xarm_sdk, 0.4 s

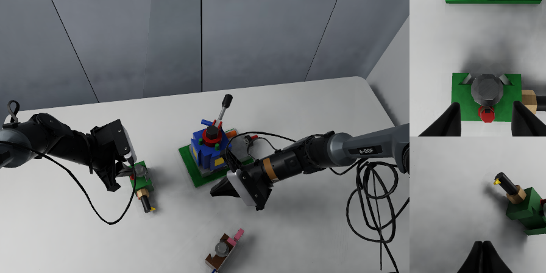R 262 -13 96, 2 82 -57, 56 47 68, 0. L 352 189 107, 13 -47 -87, -96 -29 1, 38. Camera 10 48 710, 55 -8 -83, -14 -99 0
right.set_servo_cartesian([262.2, -13.1, 95.8, 130.0, -27.0, 158.0])
right.set_gripper_position(0)
left.set_servo_cartesian([352.4, 188.7, 107.3, 179.5, -29.4, -73.1])
left.set_gripper_position(324)

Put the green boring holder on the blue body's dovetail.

right.set_servo_cartesian([262.2, -13.1, 95.8, 130.0, -27.0, 157.9])
left.set_servo_cartesian([353.6, 174.0, 87.9, 179.3, -29.9, -74.0])
left.set_gripper_position(259)
